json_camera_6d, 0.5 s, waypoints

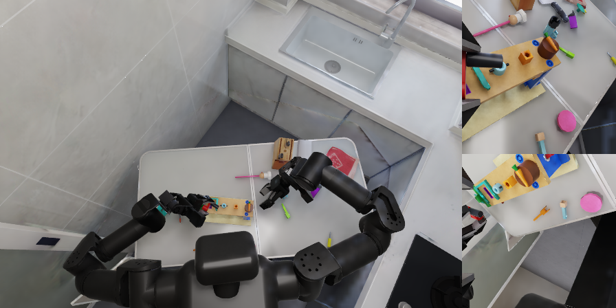R 123 187 1065, -68 63 37, -9 42 -90, 85. L -99 231 1153, 61 22 76, -46 88 11, 51. Camera 1373, 0 -35 -93
{"right": {"position": [0.123, 0.187, 1.065], "rotation": [0.723, 0.651, 0.231, -0.095, 0.424, -0.901], "gripper": 0.085}, "left": {"position": [-0.099, 0.231, 1.153], "rotation": [0.643, 0.416, -0.643, -0.457, 0.882, 0.113], "gripper": 0.051}}

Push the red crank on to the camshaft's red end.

{"right": {"position": [0.134, 0.187, 1.064], "rotation": [0.670, 0.733, 0.114, -0.074, 0.220, -0.973], "gripper": 0.084}, "left": {"position": [-0.048, 0.196, 1.141], "rotation": [0.689, 0.335, -0.643, -0.270, 0.941, 0.202], "gripper": 0.040}}
